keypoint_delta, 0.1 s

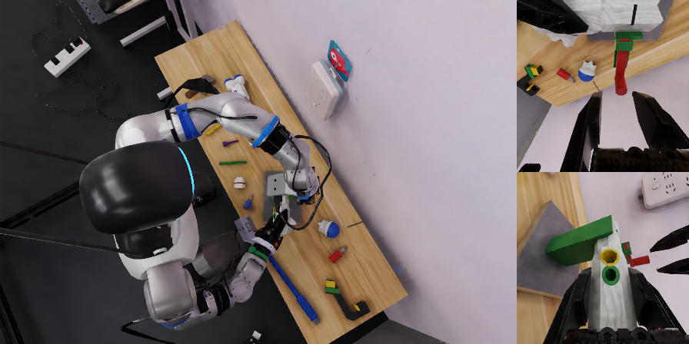R 60 961 158, 48 19 86, 39 -92 -1, 35. L 128 896 198, 26 97 -2, 5 1 100, 34. Camera 1067, 0 96 27, 100 0 0

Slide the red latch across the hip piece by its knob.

R500500500514468499486532500 L510519506496501497496502506
